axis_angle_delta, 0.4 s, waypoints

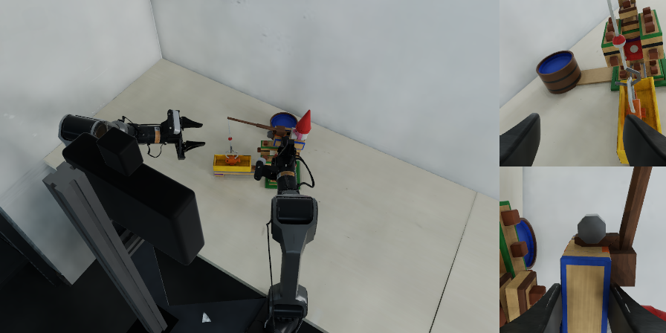R 413 -52 201, 85 53 -8, 15 -8 98, 32. L 326 212 176, 72 -61 -32, -69 -62 -37, 57. Camera -346 -411 1176, 51 33 -79, 53 -85 -1

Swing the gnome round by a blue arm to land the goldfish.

right position: -0.6 0.6 -0.6; rotation: -0.85 -0.53 -0.01 6.7; gripper: 2.6
left position: 0.0 0.0 0.0; rotation: 0.87 -0.46 -0.14 0.6; gripper: 5.8
